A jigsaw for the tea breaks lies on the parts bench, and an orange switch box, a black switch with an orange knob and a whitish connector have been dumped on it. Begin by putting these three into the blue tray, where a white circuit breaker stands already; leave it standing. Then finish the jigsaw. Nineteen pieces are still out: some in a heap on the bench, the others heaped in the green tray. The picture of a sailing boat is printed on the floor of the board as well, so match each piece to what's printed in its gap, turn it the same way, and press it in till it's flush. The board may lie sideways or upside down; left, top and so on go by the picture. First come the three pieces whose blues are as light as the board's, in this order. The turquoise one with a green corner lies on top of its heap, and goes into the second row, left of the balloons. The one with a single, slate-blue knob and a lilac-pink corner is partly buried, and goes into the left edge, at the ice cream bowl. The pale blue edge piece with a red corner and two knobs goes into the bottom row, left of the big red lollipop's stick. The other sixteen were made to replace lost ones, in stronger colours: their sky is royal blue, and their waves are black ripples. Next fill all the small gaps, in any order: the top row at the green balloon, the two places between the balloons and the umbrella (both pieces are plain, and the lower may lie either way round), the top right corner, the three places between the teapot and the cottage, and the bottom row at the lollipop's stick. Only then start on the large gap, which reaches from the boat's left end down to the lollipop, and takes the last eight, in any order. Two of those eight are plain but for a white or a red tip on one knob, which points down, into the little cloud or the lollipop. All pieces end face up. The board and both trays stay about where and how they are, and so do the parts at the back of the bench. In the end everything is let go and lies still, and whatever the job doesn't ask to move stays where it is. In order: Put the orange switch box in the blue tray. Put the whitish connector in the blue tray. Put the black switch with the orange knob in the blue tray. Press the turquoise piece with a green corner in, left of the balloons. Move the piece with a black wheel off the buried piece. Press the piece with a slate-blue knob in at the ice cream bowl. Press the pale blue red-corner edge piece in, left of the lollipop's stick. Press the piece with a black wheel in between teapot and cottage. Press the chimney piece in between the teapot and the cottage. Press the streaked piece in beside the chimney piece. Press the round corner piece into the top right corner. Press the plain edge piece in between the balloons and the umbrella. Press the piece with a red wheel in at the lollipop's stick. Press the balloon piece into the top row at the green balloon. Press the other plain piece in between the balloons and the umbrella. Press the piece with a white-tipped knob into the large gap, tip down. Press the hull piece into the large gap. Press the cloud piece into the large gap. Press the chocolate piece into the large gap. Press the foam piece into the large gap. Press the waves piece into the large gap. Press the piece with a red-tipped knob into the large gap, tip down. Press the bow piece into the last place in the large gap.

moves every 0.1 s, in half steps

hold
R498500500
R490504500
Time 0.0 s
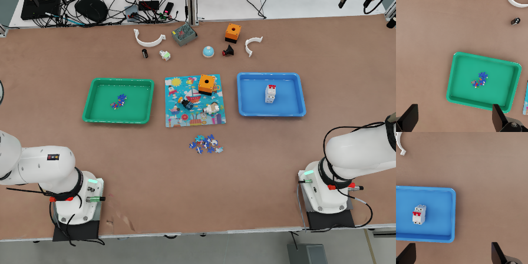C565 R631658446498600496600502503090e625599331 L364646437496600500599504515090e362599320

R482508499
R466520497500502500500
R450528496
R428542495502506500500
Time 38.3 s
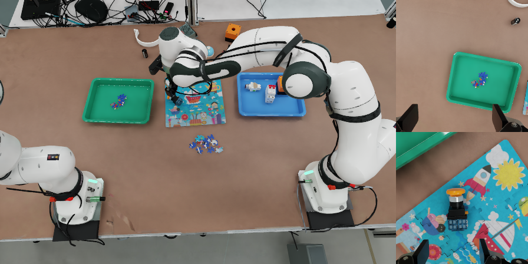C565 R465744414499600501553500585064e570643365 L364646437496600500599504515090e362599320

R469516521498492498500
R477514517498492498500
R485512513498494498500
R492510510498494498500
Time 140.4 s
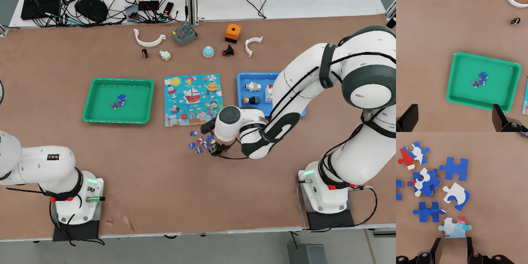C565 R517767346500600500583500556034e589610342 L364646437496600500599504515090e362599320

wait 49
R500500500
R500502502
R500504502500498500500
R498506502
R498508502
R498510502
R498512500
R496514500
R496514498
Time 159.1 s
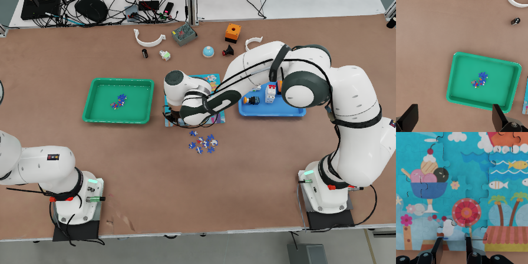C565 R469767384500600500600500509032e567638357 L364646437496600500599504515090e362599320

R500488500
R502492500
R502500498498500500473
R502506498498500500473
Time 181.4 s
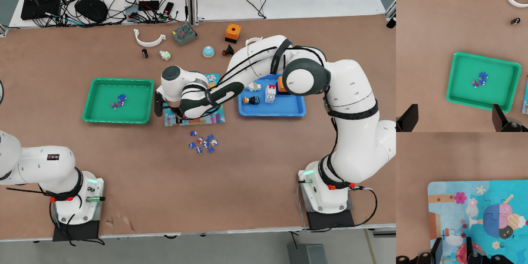C565 R467767390501600500494500600032e571646368 L364646437496600500599504515090e362599320

R504492494500500500473
R504494494500500500474
R504496494500500500490
R504500496
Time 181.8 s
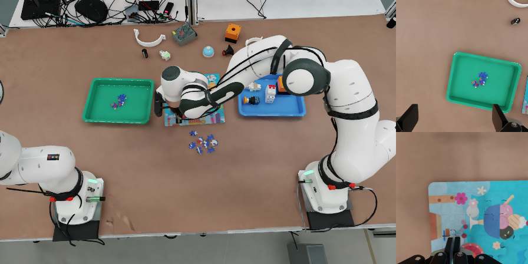C565 R467767389501600500494500600006e571646368 L364646437496600500599504515090e362599320

R506502496
R506504496
R506508496
R504508496
R504508496
R502506496
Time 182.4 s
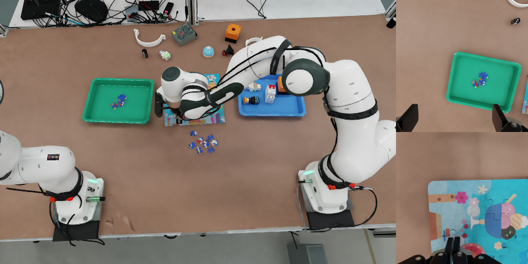C565 R467768389501600500494500600005e570646368 L364646437496600500599504515090e362599320

R502504498
R502502498
R502502498
R502502498
R502502498
R502502498
R502502498
R502502498
R502502498
R502502498
R502502498
R502502498
R502496498
R500490500
R502482498
R502476498
R508468490498502500495
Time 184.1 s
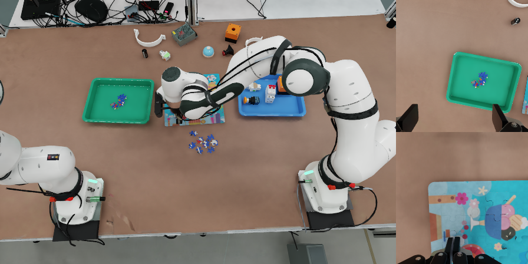C565 R467768389500600500494500600005e571646368 L364646437496600500599504515090e362599320

R515462485498504500514
R527458473498510500500
R536456466498514500500
R548460454498516500491
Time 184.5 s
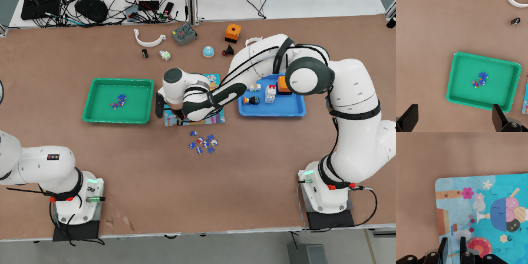C565 R469766386500600501499499600019e572642367 L364646437496600500599504515090e362599320

R556464446498518500486
R563472443496520500516
R565476441496520500529
R562482447496520500528
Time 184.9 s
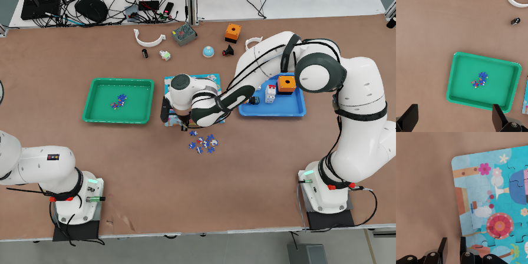C565 R476766379500600501508499600026e576636365 L364646437496600500599504515090e362599320

R556484450496518498515
R546488460498516498500
R535490468498514500500
R523492481498510500500
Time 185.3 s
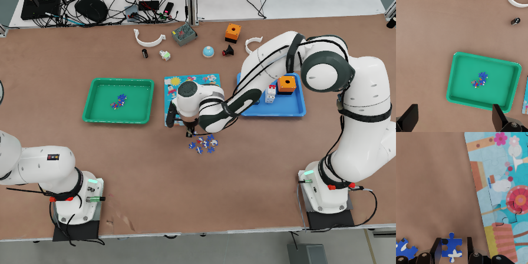C565 R482767372500600500515500599034e578632363 L364646437496600500599504515090e362599320

R516492493498506500500
R510492502
R504490506
R502486506
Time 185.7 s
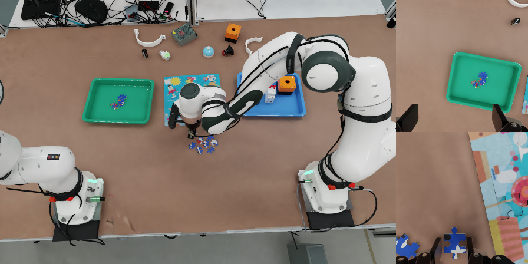C565 R484769371500600500516500599034e578631363 L364646437496600500599504515090e362599320

R500484504
R498484504
R498482504
R498482504
R498482504
R498484502
R500488498
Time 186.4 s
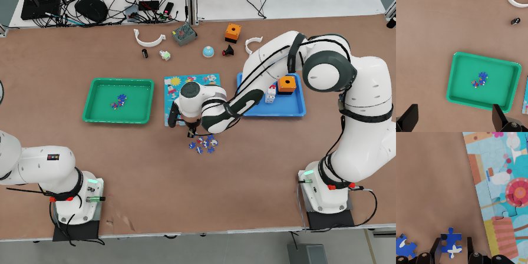C565 R484767372500600501517499599034e578631363 L364646437496600500599504515090e362599320

R502494494
R502498492
R504502492
R504502496
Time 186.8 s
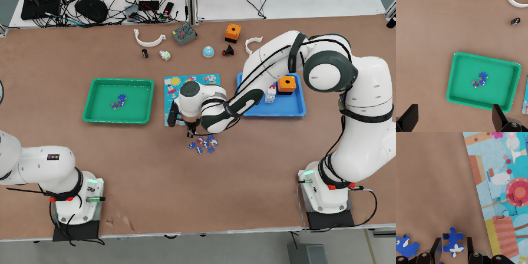C565 R483767372500600500518500598034e579630362 L364646437496600500599504515090e362599320

R504502498
hold
hold
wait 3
R498502500
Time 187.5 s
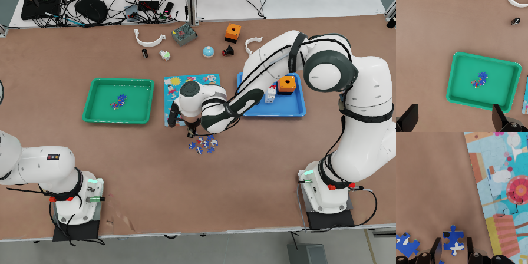C565 R484767371500600500518500598034e579630362 L364646437496600500599504515090e362599320

R496504498
R494506498
R492508498
R492510498
R492512498
R492514498
R492516498
R494516498
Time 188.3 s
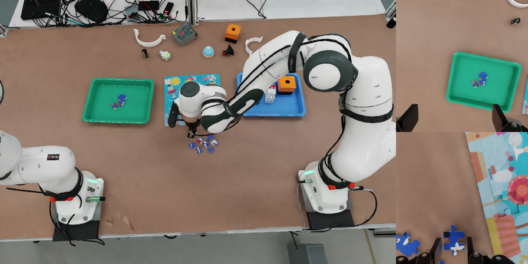C565 R484767371500600499517501598034e579630363 L364646437496600500599504515090e362599320

R494516500
R494516500
R494516500
R494516502
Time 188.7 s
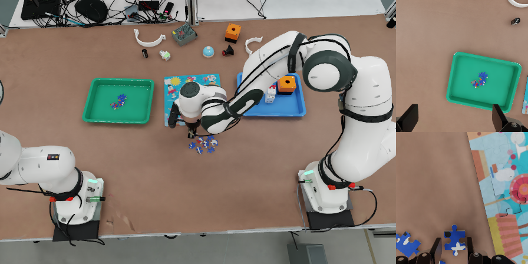C565 R484768371501600499517501598034e578631363 L364646437496600500599504515090e362599320

R492514502
R492514502
R492512504
R492512504
R492512504
R490510504
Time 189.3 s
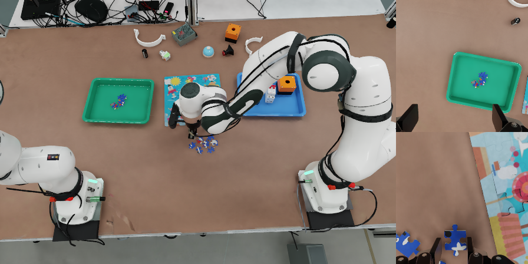C565 R485769371501600498517501598034e578631363 L364646437496600500599504515090e362599320

R488506505
R490502506
R492502506
R494500504
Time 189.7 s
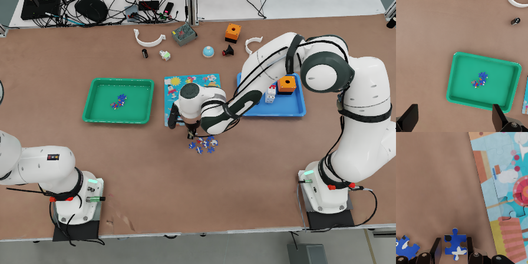C565 R484769371500600499517501598034e577632363 L364646437496600500599504515090e362599320

R498500504
hold
hold
hold
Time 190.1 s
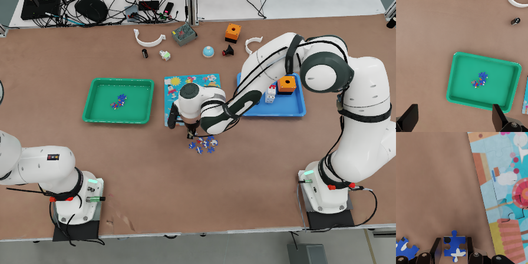C565 R483769371500600499517501599034e577632363 L364646437496600500599504515090e362599320

hold
hold
hold
hold
R502500500500502500482
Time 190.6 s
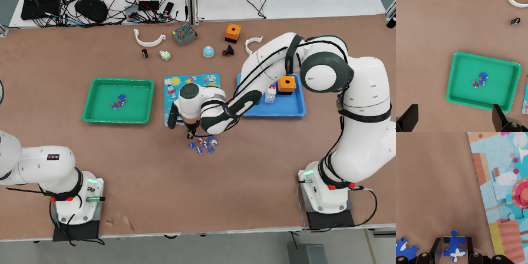C565 R483769371500600500517500599034e577632363 L364646437496600500599504515090e362599320

R502498500500502500482
R502496500500502500483
R502496496500502500491
R502490498500502500491
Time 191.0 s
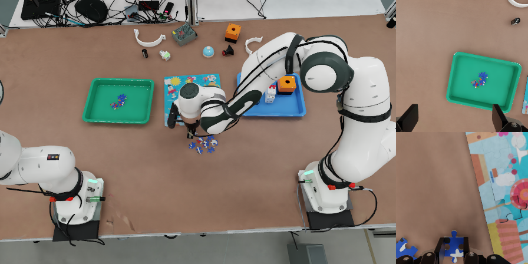C565 R483769371500600500517500599026e577632363 L364646437496600500599504515090e362599320

R504484498500504500491
R504474502500510500490
R506464506500516500490
R509454516500528500490
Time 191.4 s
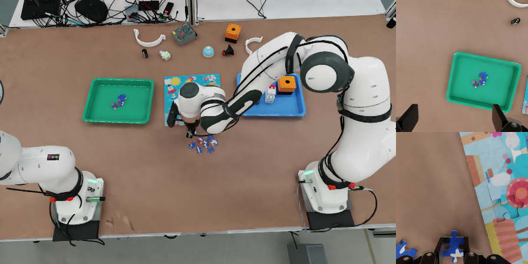C565 R483768372500600500522500598026e578631363 L364646437496600500599504515090e362599320

R515448523500540498490
R521448531498558498490
R526450537496572498490
R534454548496588498490
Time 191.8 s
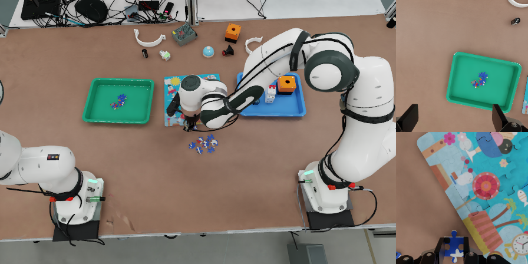C565 R483764379498600501549500587026e580629362 L364646437496600500599504515090e362599320

R538458556496600496490
R539464564496614498490
R539468568496626498490
R535474572496636498490
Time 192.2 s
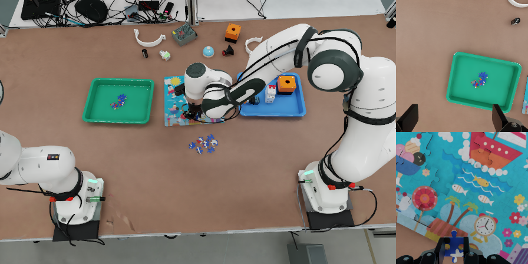C565 R489761390499600501589500545026e581626361 L364646437496600500599504515090e362599320

R531478573496642500490
R527484575496644500490
R525488575496644502490
R523492573496642502490
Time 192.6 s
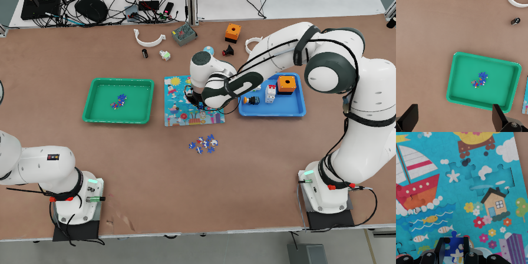C565 R494761404501600502596500472026e581626360 L364646437496600500599504515090e362599320

R521496573496640502490
R515500567496630502490
R511506563496622502490
R508510552496608504490
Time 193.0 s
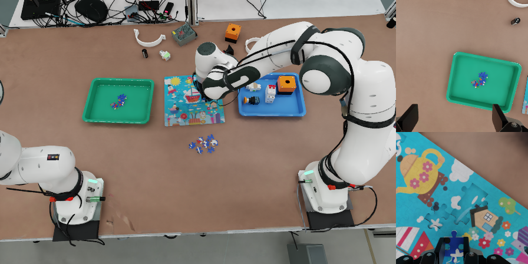C565 R498762415501600502563501422026e580627360 L364646437496600500599504515090e362599320

R504514546494598504490
R500512536494580504490
R497510530494568502490
R495506520494552502490
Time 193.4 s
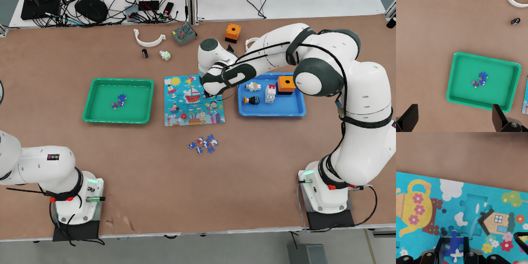C565 R501765424501600502520502402026e578630361 L364646437496600500599504515090e362599320

R494504510494540502490
R492500502494526502490
R492496496494516502490
R490494492494510502490
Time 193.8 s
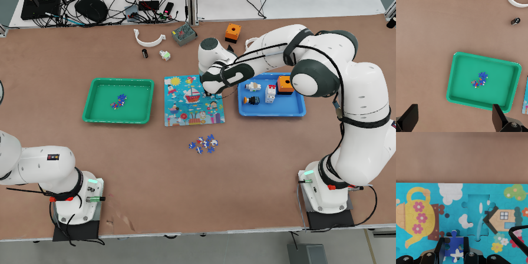C565 R501766426501600502508502400026e577631362 L364646437496600500599504515090e362599320

R490494490494508502490
R490494490494506502490
R492494490494506502490
R494494492
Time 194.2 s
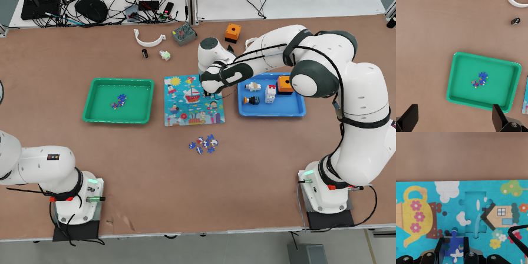C565 R500765425500600501506501400026e576631361 L364646437496600500599504515090e362599320

R496494496
R498496498
hold
hold
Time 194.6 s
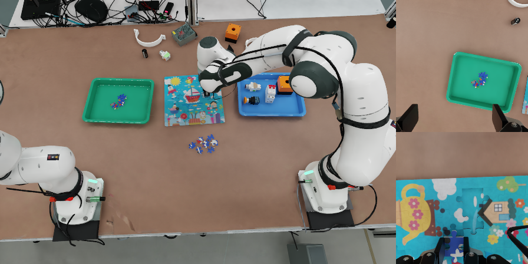C565 R499765425500600500504500400026e576631361 L364646437496600500599504515090e362599320

hold
hold
hold
hold
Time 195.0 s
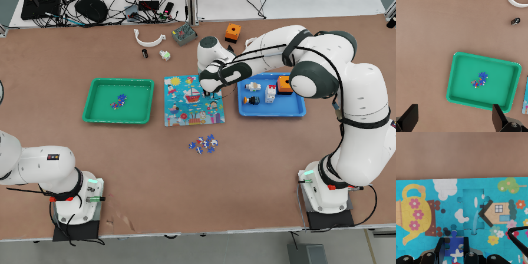C565 R500765425500600500505500400026e576631361 L364646437496600500599504515090e362599320

hold
R502504500
R504508502500498500490
R504510502
R504514502
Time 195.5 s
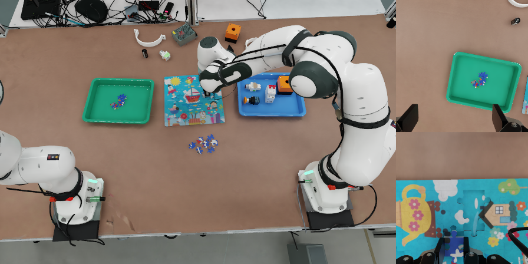C565 R500765425500600500506500400026e576632361 L364646437496600500599504515090e362599320

R504514502
R502512504
R500510504
R498508506
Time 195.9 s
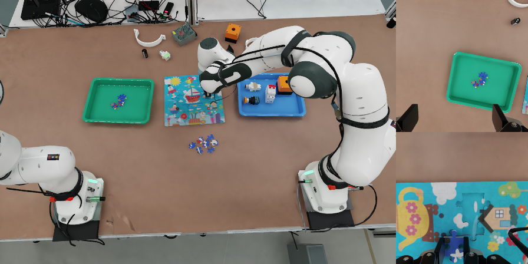C565 R501767424501600499506499400026e575632361 L364646437496600500599504515090e362599320

R496506506
R496506506
R496504506
R496504506
R496504506
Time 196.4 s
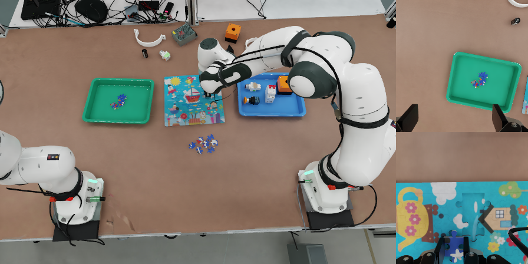C565 R501767424501600499506499400026e575632361 L364646437496600500599504515090e362599320

R496504506
R498502504
hold
hold
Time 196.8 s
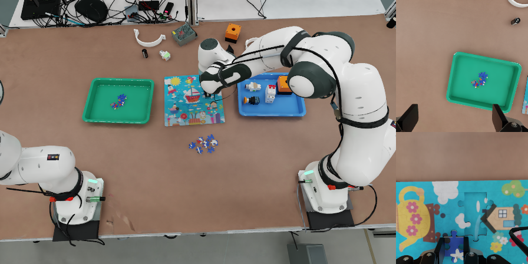C565 R500768425500600500506500400026e575633362 L364646437496600500599504515090e362599320

hold
hold
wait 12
R502500500500498500514
R502500500500498500507
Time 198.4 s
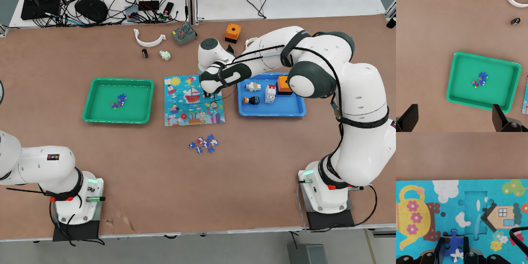C565 R500768425500600500506500400031e575633362 L364646437496600500599504515090e362599320

R502500500500498500507
hold
hold
hold
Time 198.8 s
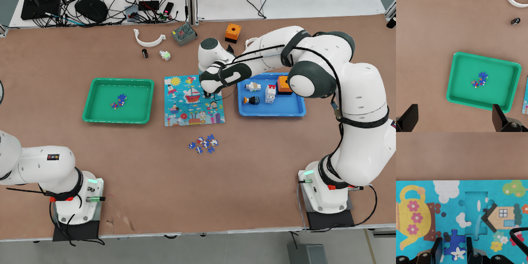C565 R500768425500600500507500400033e575633362 L364646437496600500599504515090e362599320

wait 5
R502496500
R500492500
R502490500
R500486500
R502484500
R502484500
R502486500500500498472
R502488500500500498472
R502492498500500498473
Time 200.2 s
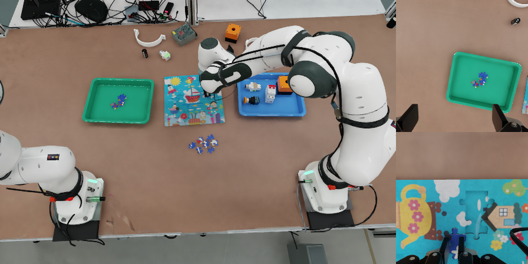C565 R500767425499600500507500400011e576633362 L364646437496600500599504515090e362599320

R502494498500500498490
R502500498
R504504498
R504506498
R504508498
R504510498
R504512498
R504512498
R504512498
R504512498
R504510498
R502510498
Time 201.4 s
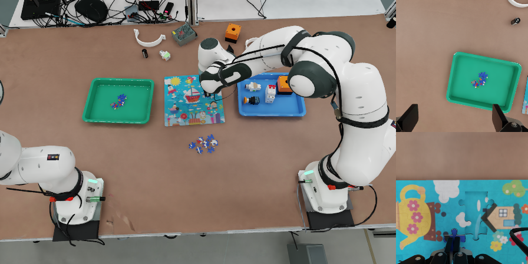C565 R500768425500600500507500400006e575633362 L364646437496600500599504515090e362599320

R502506500
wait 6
R500496500
R500490500
R500484498
R500476498
R496468490500498500494
R495462480500496500514
